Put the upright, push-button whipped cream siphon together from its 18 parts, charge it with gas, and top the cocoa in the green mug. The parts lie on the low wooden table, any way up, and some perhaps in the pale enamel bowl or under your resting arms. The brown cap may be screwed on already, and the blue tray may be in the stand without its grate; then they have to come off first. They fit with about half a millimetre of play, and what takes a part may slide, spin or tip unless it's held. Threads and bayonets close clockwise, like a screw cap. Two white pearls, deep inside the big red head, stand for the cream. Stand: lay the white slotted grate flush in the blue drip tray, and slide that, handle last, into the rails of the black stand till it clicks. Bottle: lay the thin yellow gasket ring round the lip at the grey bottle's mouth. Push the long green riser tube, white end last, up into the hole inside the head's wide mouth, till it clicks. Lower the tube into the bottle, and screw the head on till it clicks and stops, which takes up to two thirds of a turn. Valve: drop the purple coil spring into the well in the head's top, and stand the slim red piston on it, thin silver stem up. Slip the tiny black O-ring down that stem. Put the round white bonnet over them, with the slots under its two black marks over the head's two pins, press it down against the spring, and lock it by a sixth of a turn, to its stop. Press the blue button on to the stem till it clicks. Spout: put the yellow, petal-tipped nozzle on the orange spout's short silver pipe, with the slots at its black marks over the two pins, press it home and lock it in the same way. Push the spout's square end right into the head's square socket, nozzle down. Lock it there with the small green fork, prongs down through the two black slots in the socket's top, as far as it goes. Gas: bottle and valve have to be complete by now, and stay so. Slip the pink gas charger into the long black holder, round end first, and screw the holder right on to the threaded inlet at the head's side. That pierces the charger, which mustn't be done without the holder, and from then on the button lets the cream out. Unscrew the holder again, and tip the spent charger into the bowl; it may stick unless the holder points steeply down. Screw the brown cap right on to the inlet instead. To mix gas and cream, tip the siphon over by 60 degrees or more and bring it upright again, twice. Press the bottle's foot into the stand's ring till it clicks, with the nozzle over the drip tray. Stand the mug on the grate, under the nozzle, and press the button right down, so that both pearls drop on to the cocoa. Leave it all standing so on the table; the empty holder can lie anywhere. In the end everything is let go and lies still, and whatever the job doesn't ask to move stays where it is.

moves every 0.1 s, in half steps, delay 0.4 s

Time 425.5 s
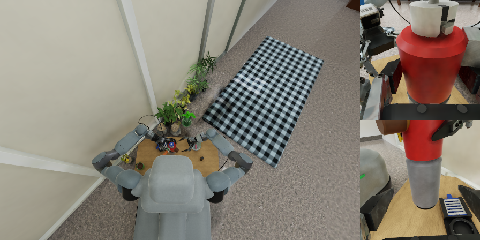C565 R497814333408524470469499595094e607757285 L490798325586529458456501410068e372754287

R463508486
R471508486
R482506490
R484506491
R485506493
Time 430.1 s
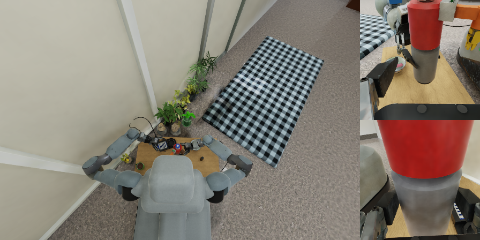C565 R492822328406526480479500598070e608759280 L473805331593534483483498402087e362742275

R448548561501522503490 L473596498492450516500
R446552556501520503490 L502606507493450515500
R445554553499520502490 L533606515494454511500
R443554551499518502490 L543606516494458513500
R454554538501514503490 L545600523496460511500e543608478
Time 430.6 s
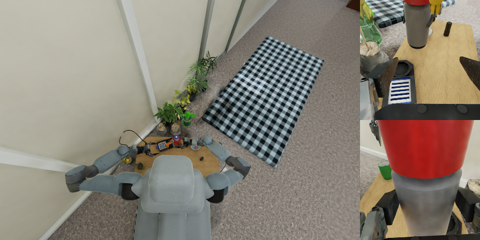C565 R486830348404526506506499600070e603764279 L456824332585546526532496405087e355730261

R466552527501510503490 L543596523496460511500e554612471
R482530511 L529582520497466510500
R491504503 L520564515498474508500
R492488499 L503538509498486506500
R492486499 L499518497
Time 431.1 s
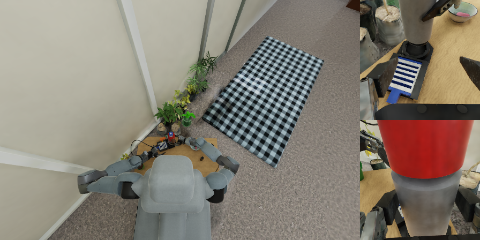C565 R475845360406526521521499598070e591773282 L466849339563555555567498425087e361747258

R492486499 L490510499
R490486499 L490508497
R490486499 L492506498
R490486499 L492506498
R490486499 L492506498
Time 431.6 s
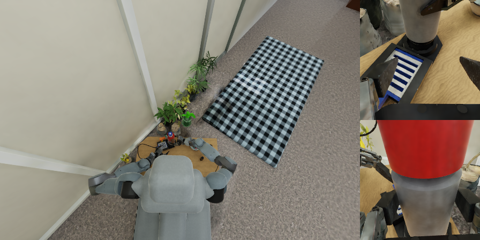C565 R475847360406527521522500597070e588775282 L470857342555557561575499433087e368759256

R490486499 L492506498
R492488499 L492506498
R494490500 L492506498
R497494501 L496504499
R499496502
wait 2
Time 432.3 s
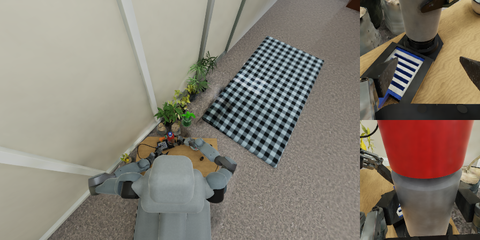C565 R474846360406526521521499598070e588775282 L469857342555558561575499433087e368759255

hold
R500504500
R498510499499500497490
R499516497
R501516496
R501512496
R502510494
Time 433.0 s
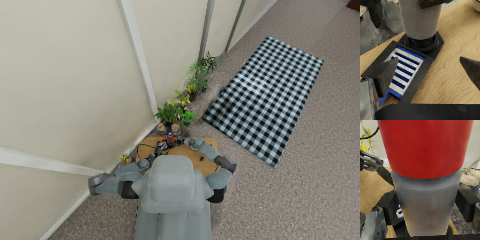C565 R473846360406526521521499598070e588775283 L469857341555558561575500433087e368759255

R502508494
R502508494
R501506496
R501506496
R499506496
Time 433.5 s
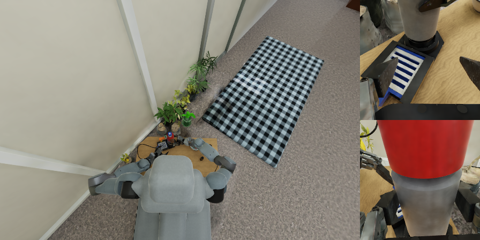C565 R474847360406526521521499598070e587776283 L469857341555558561575500433087e368759255

R499504496
R499502497
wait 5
R501504498
R499504497
R501506498
R501508498
R501510498
R501512498
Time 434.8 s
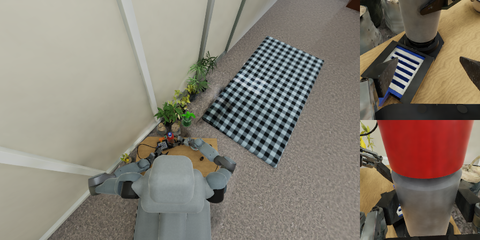C565 R474848360406527521521499598070e587776283 L469857341555558561575500433087e368759255

R501512498
R503510499
R501506498
R501504498
hold
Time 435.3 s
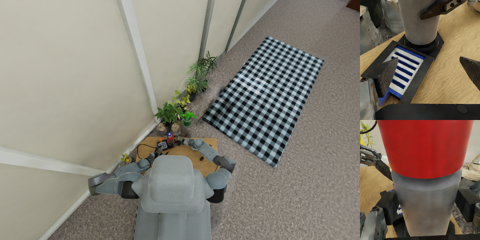C565 R473850360406527521521499598070e586776283 L469857341555558561575500433087e368759255

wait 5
R500502500
R500508500
R500512500
R502514501
R502518501
R502514501
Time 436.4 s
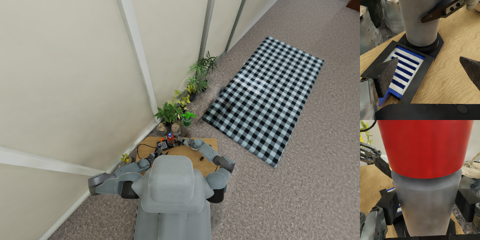C565 R474851360406527521521499598070e585777283 L469857341555558561575500433087e368759255

R502506501
R502506501
R503506499
R503506499
R503506499
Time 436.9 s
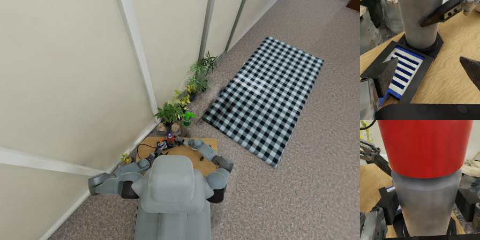C565 R473853360406526521521499598070e584778284 L469857341555558561575500433087e368759255

R503506499
R503506499
R503506499
R503506499
R503506499
R503506499
R503504499
R502508501
R502510501
R503510499
R504510499
R504510499
R504510499
R504510499
R504510499
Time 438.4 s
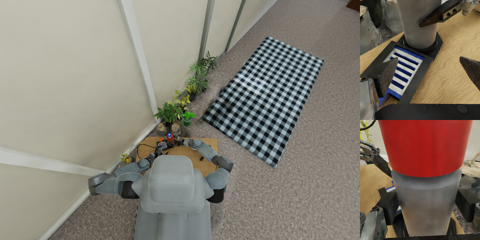C565 R473853360406526521521499598070e583778284 L469857341555558561575500433087e368759255

R504510499
R504510499
R504510499
R504510499
R504510499
R504510499
R504510499
R504506499
R504502499
R504502499499500497522
R505502497499500497522
R505502497500500500520
R505504497500500500506
R505506497
R503506497
R505504497
R503504497
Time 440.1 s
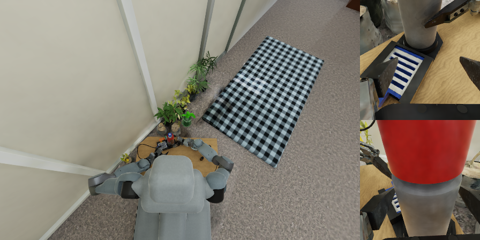C565 R473852360406526521522499598091e584777284 L469857341555558561575500433087e368759255

R503504497
R505504497
R505504497
R505504497
R505506497
R505506497
R505504497
R503504497
R503504497
R503504499
R503502499
R503502499
R503502499
R503502499
R503502499
R503502499
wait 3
R532492492 L497490510506500502500
R564482485 L494482519513500504500
R583476485 L489478509513500504500
R575470484501500498500 L483478494510500503500
R557444487499500491500 L478480478506502502500
R544420493497498482500 L478482472506502502500
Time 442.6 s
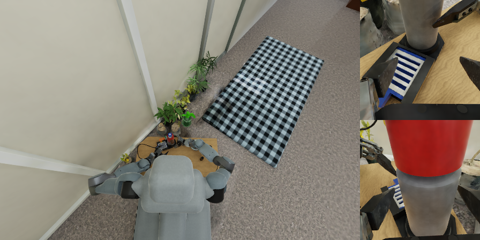C565 R480852358406527521521500598091e589775282 L468856343553556563575504433087e367758255

R524396497498498480500 L473482466508502507500
R517390499500498481500e557444479 L475482460508502509500
R506388496499496483460e545450483 L472482457509506518500
R500388500497498482460 L471482455512508527500
R493388502498498480460 L462480443517514544500
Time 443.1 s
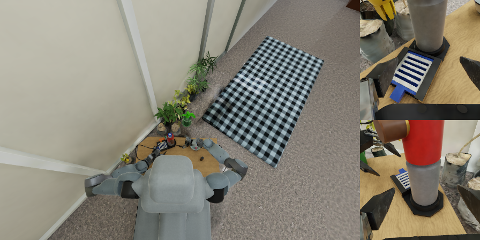C565 R496839356410539520522501597091e605763276 L462851340552553568574512434087e364753253

R492388504500496481460 L457478431519520557500
R473400506500496481460 L453476424516522560500
R457412509500498481462 L455474420514522561500e482450486
R434432510501498485478 L449478418509524562500e483452488
R424450513501498490493 L449480418505526561500
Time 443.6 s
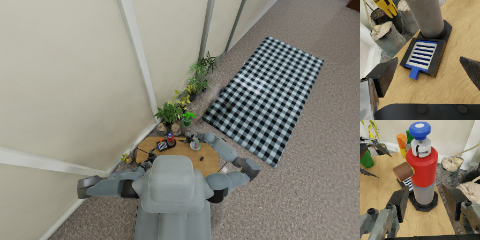C565 R498815355419556517521501598038e614752276 L451846329540558571557545431087e359743251

R420464512499498489500 L445484423501528561500
R423470510498498487500 L443490422496530556500
R451478507500498494500 L471492453497516535500
R490496505504496495500 L464498457495514542500e541496292
R504506501 L435496449493518559500e560488267
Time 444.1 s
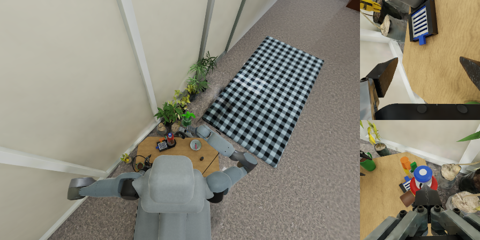C565 R485801358428568515521501598000e610749288 L436842310518569570505571430087e355732246

Re508468513 L386504435486528580500e546464328
Re510460516 L371508432483534591500e525460403
R504504501 L385510446478540587500e508480469
L412512461474542578500e503504497
Re504474512 L444518486473542563500
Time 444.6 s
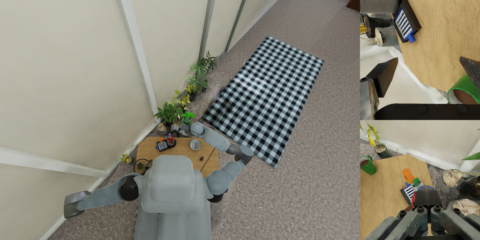C565 R478798358429569514520500598000e607744298 L434841300511575565468564431087e358730228

Re506466515 L469524505474538548500
R503502503 L482522515480532536500e515552507
L486522517483524526500e516548501
L493514508491510514500
Re502484507 L499502508
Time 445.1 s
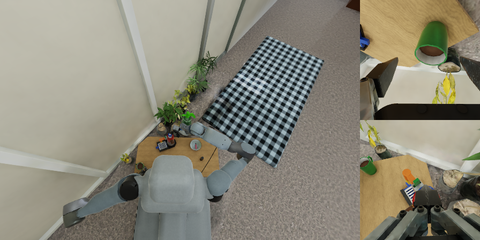C565 R478799358430570514520500598000e608738300 L415846291481586548418513444087e361731221

Re502484507
hold
hold
hold
hold
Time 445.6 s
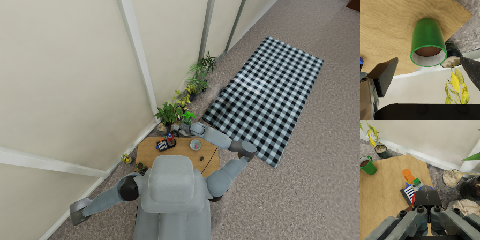C565 R478799358430570514520500598000e609735302 L413849293476586544412500452087e363739221

L492524510500502500500
L486544518500504500500
L486536512
L488528511
L494530513
L491530514
L494518506
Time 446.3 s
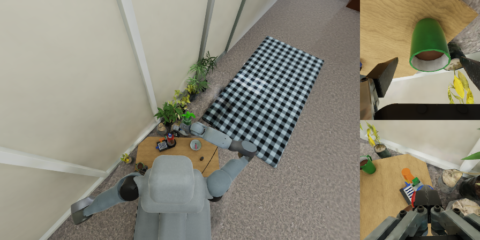C565 R479799359430570514520500598000e609734302 L411855296476586545411499454087e364741222

L496514507
L496514507
L496516507
L496516505
L498514506
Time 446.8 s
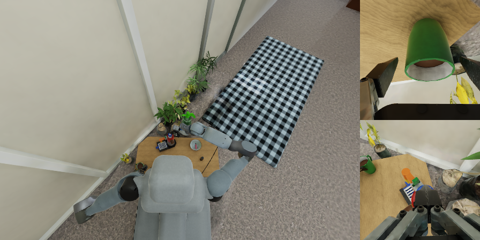C565 R479799359430570514520500598000e609734302 L410860298476586545411499454087e366745222

L496514505
L497512503
L497508501498500499460
L500502500499500497460
L502500501501500498460
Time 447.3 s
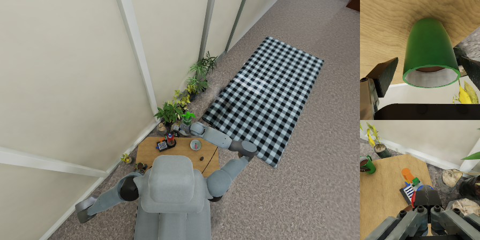C565 R479799359430570514520500598000e609734302 L409863300476586545411500454087e367746222

L499500502500500500460
L499500502500500500460
L499498502500500500460
hold
hold
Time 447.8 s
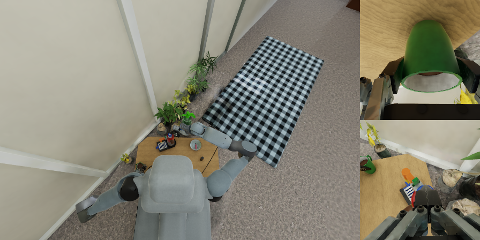C565 R479799359430570514520500598000e609734302 L409864300477587544411500454066e367746223

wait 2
L508470509502504501490
L516442516502506501490
L537452533503514499490
L554476547501520498490
L557490552501522498490
L558490555503522499490
L558490553503522499490
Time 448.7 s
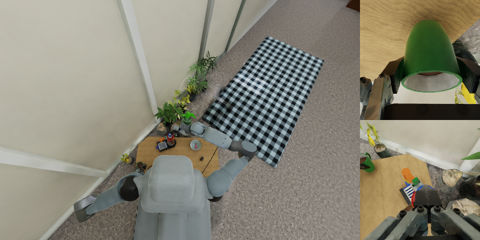C565 R479799359430570514520500598000e609734302 L412857303479587545409499459066e365746225

L557490550503520499490
L555490552503520499490
L557492552503522499490
L555492552502522501490
L555492552502522501490
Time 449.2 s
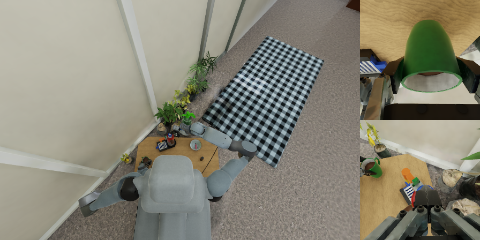C565 R479799359430570514520500598000e609734302 L426855315488587549403499477066e368753230

L558492555503522499490
L554492553503520499490
L552494553503518499490
L553496555503518499490
L543498548502514501490
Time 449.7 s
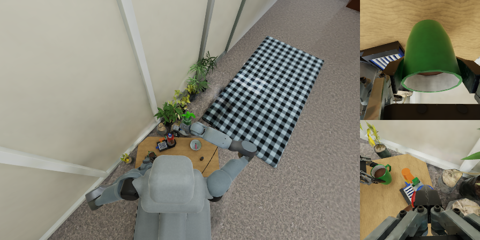C565 R479799359430570514520500598000e609734302 L439854327498587550400500497066e372761238

L533500547502506501490
L528504543
L525504540500502500490e513516542
L515504524e500502538
L509502524
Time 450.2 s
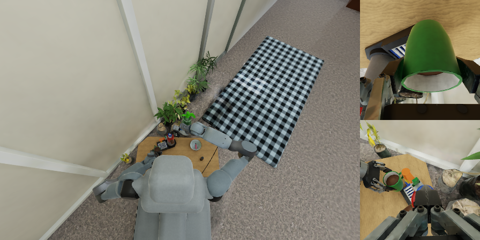C565 R479799359430570514520500598000e609734302 L450853338505586550401499510066e376768246

L508504520
L510504520
L510504516e500500525
L510504514e497496528
L507502517
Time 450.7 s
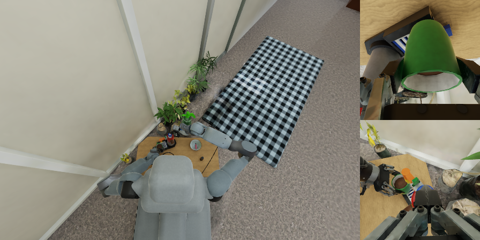C565 R479799359430570514520500598000e609734302 L454854345505586550401499511066e379772254

L507502517
L508502513
L506500506e498496514
Le494494511
hold
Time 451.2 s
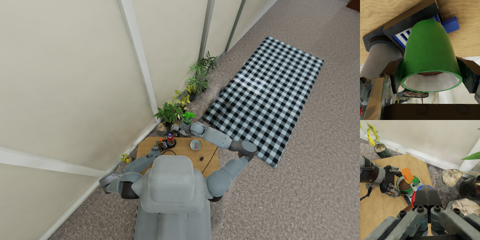C565 R479799359430570514520500598000e609734302 L456855348505586550401499511066e380773258

hold
hold
L504502512
L508504520
L512506521
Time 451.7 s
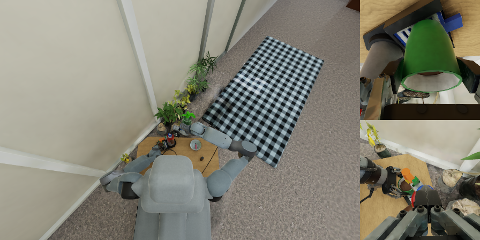C565 R479799359430570514520500598000e609734302 L457855349505586550401500511066e381773260

L510504509
L506506506e498494520
L506510506e496494524
L501510509
L501512504
L504514501
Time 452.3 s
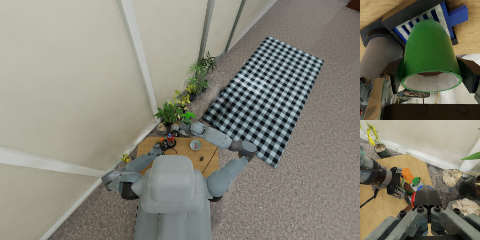C565 R479799359430570514520500598000e609734302 L459856352506586550401500511066e383774263

L504510501
L504504501
L503504499e499496510
L503504499e497496510
L501504498
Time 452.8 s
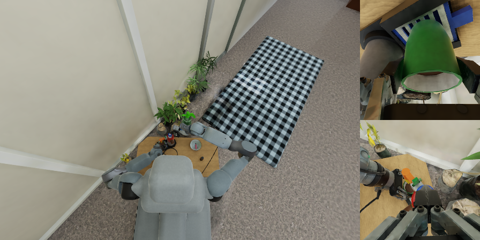C565 R479799359430570514520500598000e609734302 L459858353505586551401499511066e382774265

L499504496
L499504496
L499504497
L499504497
L499504496
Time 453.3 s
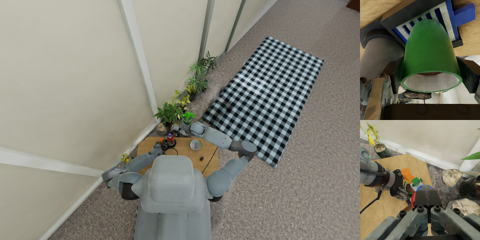C565 R479799359430570514520500598000e609734302 L459858354505586551401500511066e382773266

L499504496
L499504497
L499504497
L499504496
L499504496499500502517
L499504497499500502517
L499504497500500500515
L503502499500500500506
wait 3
L498496474
